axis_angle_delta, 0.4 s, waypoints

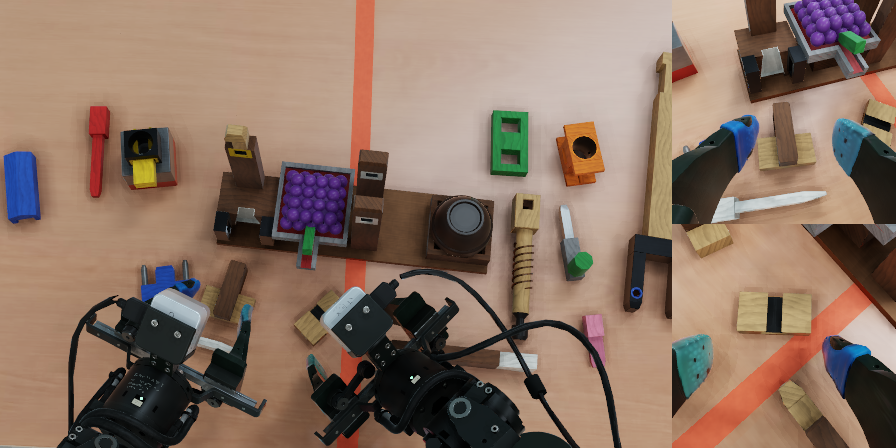R 199 1 30, 48 53 -70, 73 -68 -1, 63. L 220 115 73, 81 -37 -46, -42 -91 0, 46. Camera 44 4 914, 29 1 -96, 3 -100 0

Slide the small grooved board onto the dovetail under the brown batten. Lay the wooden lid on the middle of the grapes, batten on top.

right position: 0.3 0.1 0.0; rotation: 0.09 -0.99 -0.11 0.3; gripper: 6.5
left position: 0.3 0.6 -2.4; rotation: -0.25 -0.03 -0.97 2.7; gripper: 4.6
